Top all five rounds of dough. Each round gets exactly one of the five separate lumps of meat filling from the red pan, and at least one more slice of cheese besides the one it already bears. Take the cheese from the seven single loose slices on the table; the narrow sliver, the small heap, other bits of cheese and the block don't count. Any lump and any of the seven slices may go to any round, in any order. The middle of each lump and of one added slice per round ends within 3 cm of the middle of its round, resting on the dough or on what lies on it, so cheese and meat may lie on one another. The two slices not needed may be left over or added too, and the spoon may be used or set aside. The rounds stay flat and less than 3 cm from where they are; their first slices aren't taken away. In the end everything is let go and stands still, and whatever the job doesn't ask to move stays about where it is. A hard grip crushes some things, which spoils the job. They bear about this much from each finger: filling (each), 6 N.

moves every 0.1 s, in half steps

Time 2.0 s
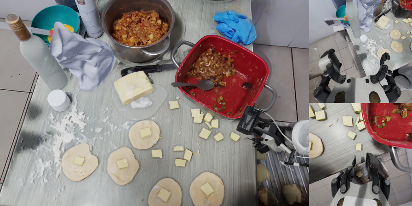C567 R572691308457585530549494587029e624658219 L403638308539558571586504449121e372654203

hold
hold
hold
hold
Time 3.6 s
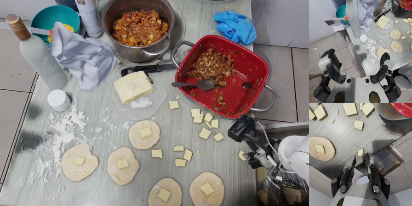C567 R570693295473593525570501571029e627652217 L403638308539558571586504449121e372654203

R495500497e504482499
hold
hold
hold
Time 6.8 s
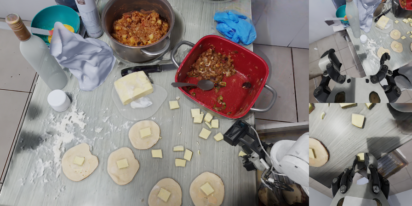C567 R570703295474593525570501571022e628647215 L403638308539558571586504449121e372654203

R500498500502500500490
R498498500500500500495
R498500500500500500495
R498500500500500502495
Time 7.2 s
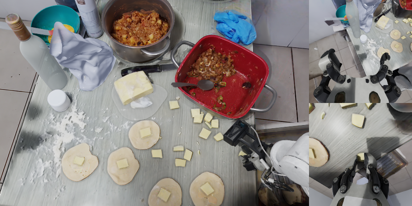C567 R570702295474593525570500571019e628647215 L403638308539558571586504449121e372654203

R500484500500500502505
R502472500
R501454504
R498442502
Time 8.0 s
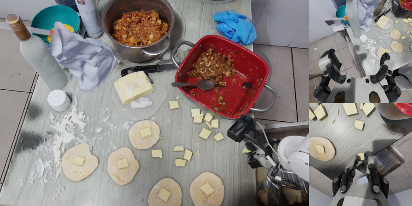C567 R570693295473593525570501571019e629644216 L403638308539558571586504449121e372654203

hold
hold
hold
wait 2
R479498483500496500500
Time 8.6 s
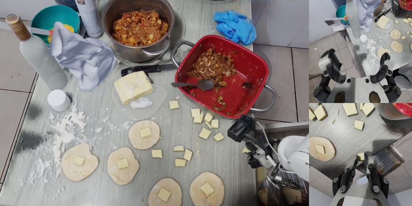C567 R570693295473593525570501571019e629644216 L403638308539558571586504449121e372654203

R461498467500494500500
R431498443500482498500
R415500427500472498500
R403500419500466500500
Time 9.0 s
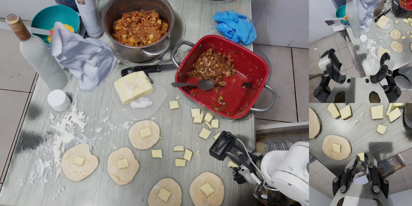C567 R556692283471593522560500580019e628644217 L403638308539558571586504449121e372654203

R406502421500466500500
R422516434500472500500
R438528448500476500500e491498523
R465534469498486500500e496494513
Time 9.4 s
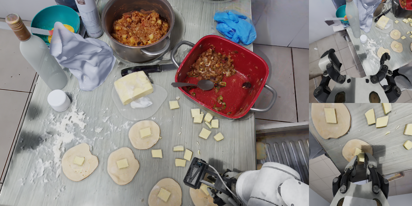C567 R542696271467593516544500590019e627645221 L403638308539558571586504449121e372654203

R486534486500494498500
R495520497
R495508495
hold
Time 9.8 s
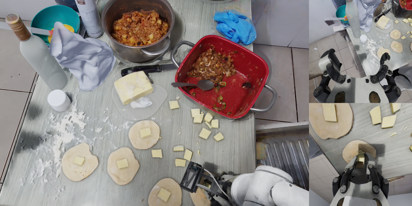C567 R541700271468593515543500590019e627645221 L403638308539558571586504449121e372654203

hold
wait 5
R500500500500500500514
R500500500500500500509
R500500500500500500505
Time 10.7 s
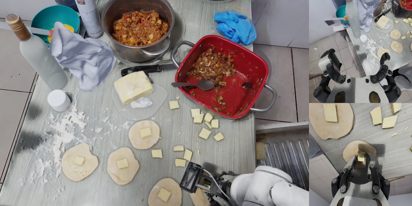C567 R541700270468593515543500590028e627645222 L403638308539558571586504449121e372654203

hold
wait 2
R497482505500496500500
R495464511500494500500
R482458545502480500500
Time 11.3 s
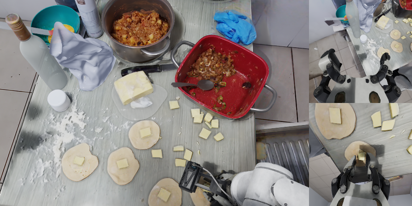C567 R539696272467594513538501593028e625645225 L403638308539558571586504449121e372654203

R470464571502466500500
R461478582502464502515e459478583
R462490584502464502515e457472577
R472496573502470498510
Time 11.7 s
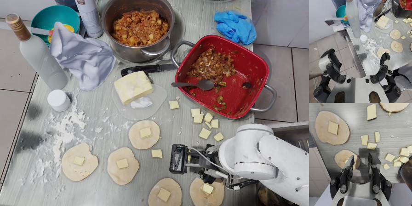C567 R532693286464593504512500599041e617642240 L403638308539558571586504449121e372654203

R474496560500476500500
R482496543500482500500
R489498534500488500500e481464525
R495498519e492466513
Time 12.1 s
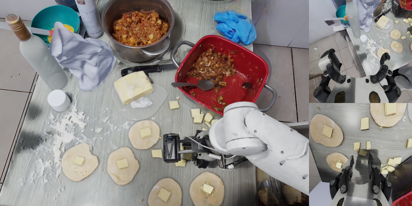C567 R528692294463593499499501600042e612639247 L403638308539558571586504449121e372654203

R506496511
R503498504
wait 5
R502516500
R504534499
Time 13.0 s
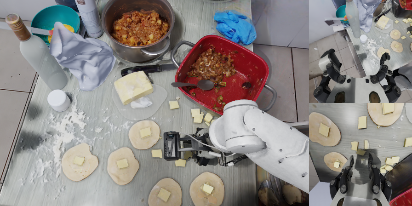C567 R528694295464593500499499600042e611638247 L403638308539558571586504449121e372654203

R503546495
R501546496e504498497
R501534496e502490500
R506524499
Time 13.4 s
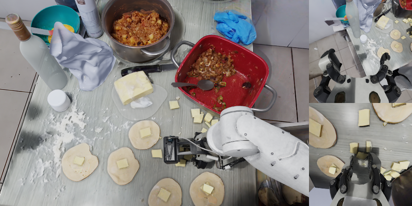C567 R528701295464593500499500600042e612639247 L403638308539558571586504449121e372654203

R504510501500502500482
R502506498500502500482
R500502500500502500488
R500502498500500500490
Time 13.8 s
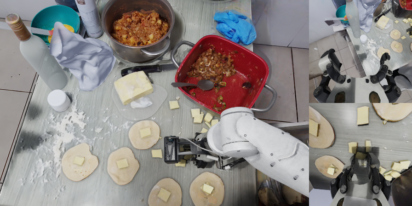C567 R529702295464593500500500600036e612639247 L403638308539558571586504449121e372654203

R500502498498500500490
R500502498498500500490
R500488498
R500474500
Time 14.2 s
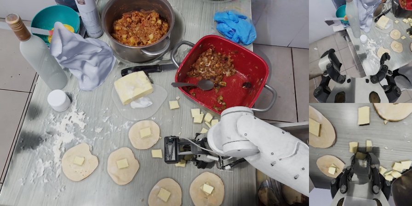C567 R529701294464593499500501600036e612638247 L403638308539558571586504449121e372654203

R498454502
R498440502e500456500
R499460504e500464500
R501484506
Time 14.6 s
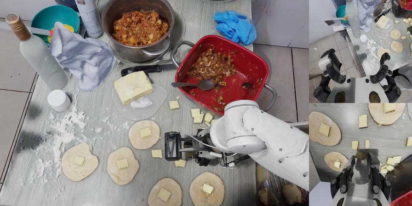C567 R529693295464593499500501600036e612633247 L403638308539558571586504449121e372654203

hold
hold
hold
R475498497
R452498493
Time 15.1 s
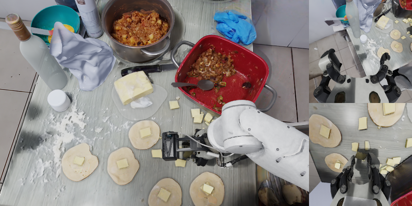C567 R526693295464593500500501600036e610632249 L403638308539558571586504449121e372654203

R415498486
R392498481
R376498479
R372498480e409484556
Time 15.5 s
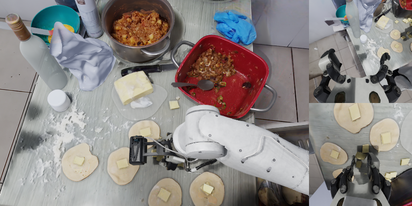C567 R504693291464593500501501600036e597631259 L403638308539558571586504449121e372654203

R376500477e406484548
R386500482
R407514485
R426526488
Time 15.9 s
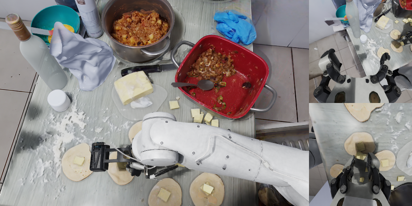C567 R482694288464593500500500600036e580630266 L403638308539558571586504449121e372654203

R463536493
R485536496
R498522498
R498508498
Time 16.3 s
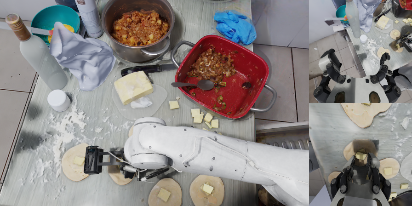C567 R479699287464593499500500600036e576633267 L403638308539558571586504449121e372654203

hold
hold
hold
R500500498500500500514
R500500498500500500509
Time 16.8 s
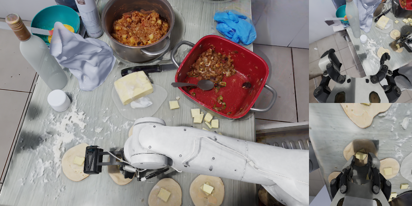C567 R479699287464593500500500600041e576633267 L403638308539558571586504449121e372654203

R500500500500500500506
hold
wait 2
R510478503503498504500
R519456507503498506500
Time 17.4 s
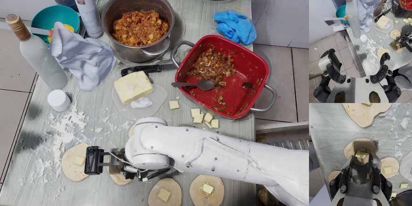C567 R480697287463593500499500600044e579632266 L403638308539558571586504449121e372654203

R558458522504496512500
R592470533507494517500
R600486538507498517488
R585494528504498516488
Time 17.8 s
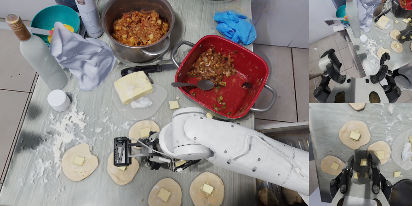C567 R496692293452588502495495600037e595632260 L403638308539558571586504449121e372654203

R561500517502498512492
R544500514501498508500e540522472
R521500505e518518485
R506500501
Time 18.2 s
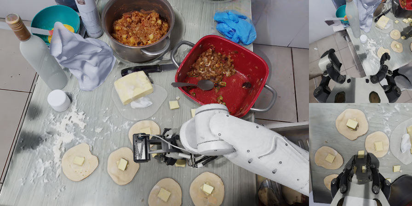C567 R503692296448586502494494600033e603636255 L403638308539558571586504449121e372654203

hold
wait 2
R502518500
R502536500
R502546498
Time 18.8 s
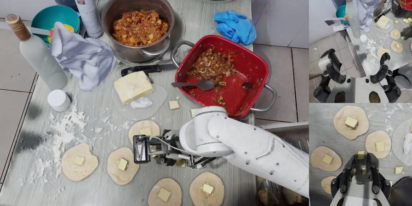C567 R503696296448585502493494600033e603638255 L403638308539558571586504449121e372654203

R502544500
R502534500
R502524500
R502512500500502500484
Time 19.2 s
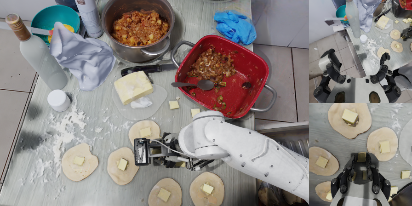C567 R503701296448586502493494600030e603641255 L403638308539558571586504449121e372654203

R502506502500502500484
R500502500500500500490
R500502500500500500492
R500502500500500500492
R500502500500500500492
R500488500
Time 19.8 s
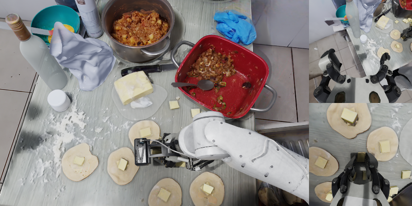C567 R503702296448585502494494600025e603640255 L403638308539558571586504449121e372654203

R500474500
R500452502
R501438504
R501458504e500494500
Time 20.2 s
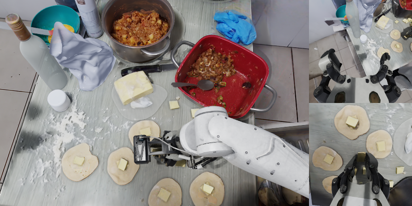C567 R503694295448586502494494600025e603637255 L403638308539558571586504449121e372654203

R501484504e500506500
hold
hold
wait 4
R477498497
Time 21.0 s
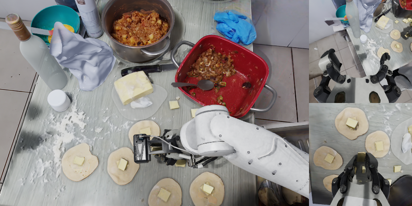C567 R503693296448586502494494600025e602638256 L403638308539558571586504449121e372654203

R455498496
R420498491
R400500490
R381500485
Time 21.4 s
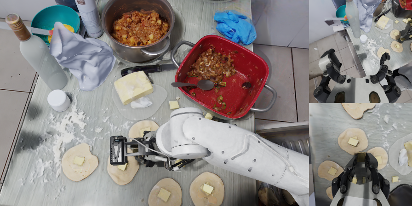C567 R486692294448585502494494600025e590638262 L403638308539558571586504449121e372654203

R377502485e395522539
R375502486e389524532
R370500484
R381500487
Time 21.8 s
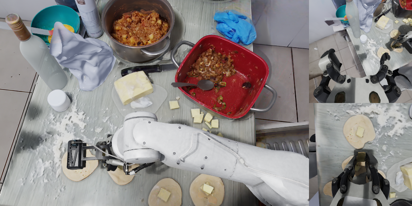C567 R461692291448585502494494600025e569641268 L403638308539558571586504449121e372654203

R391502487
R414516490
R432528494e434524493
R463536497e463528493
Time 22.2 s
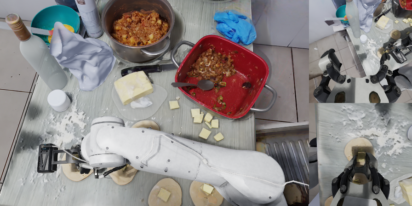C567 R445696290448586502494493600025e553643268 L403638308539558571586504449121e372654203

R483534494
R496520499
R498508500
hold
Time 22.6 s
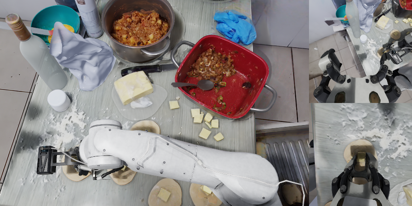C567 R444699290448586502494494600025e552645268 L403638308539558571586504449121e372654203

hold
hold
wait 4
R500500500500500500514
R500500500500500500509
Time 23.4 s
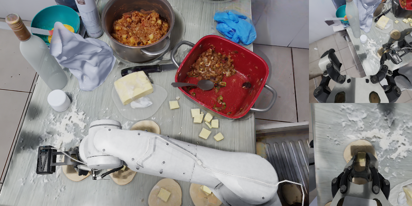C567 R444699290448585502494494600031e552645268 L403638308539558571586504449121e372654203

R500500500500500500506
hold
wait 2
R510480499
R520460499500502498500
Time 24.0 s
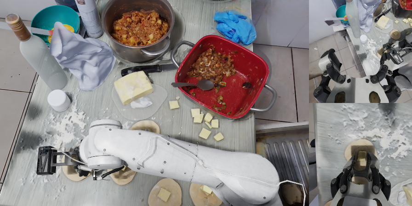C567 R445697289449586502494494600034e554644268 L403638308539558571586504449121e372654203

R563460503499506492500
R600472504500508488500
R624486506500508484494
R630492502500508484494
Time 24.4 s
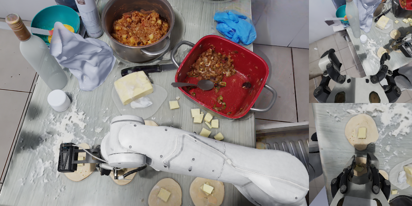C567 R466693289457590503498496600031e567640268 L403638308539558571586504449121e372654203

R630494502498510484500
R631494499498508484500
R632494501498508484500e593456474
R632496501498508484500e590450469
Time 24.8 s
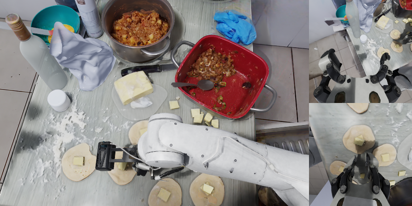C567 R492693289468595502504499600029e585636264 L403638308539558571586504449121e372654203

R628496506500510484500
R620498503498510484500
R599498500498506488500
R583496500499506490500e548462467
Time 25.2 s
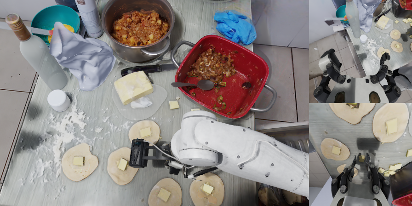C567 R514693289477597502509500600029e599631258 L403638308539558571586504449121e372654203

R561496499499504492500e533454475
R545496504501504494500
R522498501
R508498499e503488495
